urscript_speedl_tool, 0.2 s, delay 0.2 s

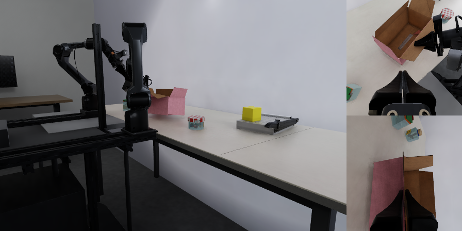R -161 129 1373, 13 51 85, 31 -84 45, 3. L -283 18 1444, 59 80 -5, -8 0 -100, 0. Camera 271, 0 18 98, 100 1 0

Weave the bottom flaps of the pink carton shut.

speedl(in_tool([0.006, -0.038, -0.008, -0.06, 0.01, -0.01]), a=5) # right
rq_move(255) # right
speedl(in_tool([0.000, 0.000, 0.000, 0.00, 0.00, 0.00]), a=5) # left
rq_move(255) # left
